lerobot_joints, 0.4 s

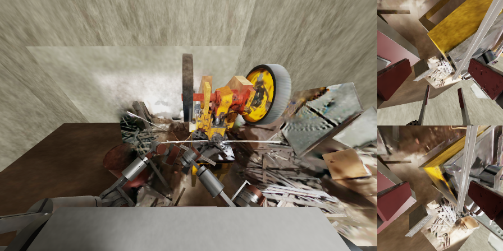R joints 127 -112 -124 -54 -21 84 -19, 481 -35 73, 42 -20 -88, 75 -48 47, 84. L joints -106 -98 124 -77 -26 69 -89, 523 68 66, 14 -55 -83, 81 -42 41, 84. Torso joints 168. Base. Camera 58 0 886, 74 0 -68, 0 -100 0
{"right_j1.pos": 126.6, "right_j2.pos": -111.7, "right_j3.pos": -123.6, "right_j4.pos": -54.5, "right_j5.pos": -20.5, "right_j6.pos": 83.9, "right_j7.pos": -18.7, "right_grip.pos": 100, "left_j1.pos": -106.4, "left_j2.pos": -97.9, "left_j3.pos": 124.4, "left_j4.pos": -77.1, "left_j5.pos": -25.9, "left_j6.pos": 69.2, "left_j7.pos": -89.1, "left_grip.pos": 100, "t1.pos": 168.0, "forward.pos": 0.0, "left.pos": 0.0, "turn_left.pos": 0.0}

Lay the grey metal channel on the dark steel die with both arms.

{"right_j1.pos": 126.6, "right_j2.pos": -111.7, "right_j3.pos": -123.6, "right_j4.pos": -54.5, "right_j5.pos": -20.5, "right_j6.pos": 83.9, "right_j7.pos": -18.7, "right_grip.pos": 100, "left_j1.pos": -106.4, "left_j2.pos": -97.9, "left_j3.pos": 124.4, "left_j4.pos": -77.1, "left_j5.pos": -25.9, "left_j6.pos": 69.2, "left_j7.pos": -89.1, "left_grip.pos": 100, "t1.pos": 168.0, "forward.pos": 18.8, "left.pos": 7.2, "turn_left.pos": 0.0}
